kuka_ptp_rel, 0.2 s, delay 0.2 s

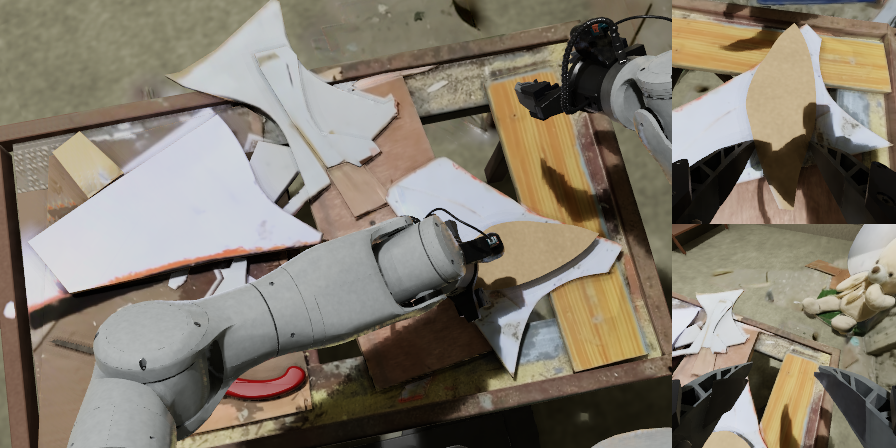R joints -72 -24 60 -93 61 42 7, 498 -345 228, 58 21 -79, 34 -94 0, 78. L joints 43 -93 7 -64 -45 44 -4, 304 -219 49, 8 -43 -90, -99 -17 0, 63. Camera 98 13 1205, 26 -5 -97, -19 -98 0

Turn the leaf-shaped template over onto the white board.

R: PTP_REL {A1 1.08, A2 0.64, A3 -1.78, A4 0.00, A5 1.21, A6 -0.74, A7 -0.55}
R: GRIP(78.7)
L: PTP_REL {A1 0.21, A2 -0.59, A3 0.28, A4 1.25, A5 0.19, A6 -0.65, A7 -0.32}
L: GRIP(50.2)
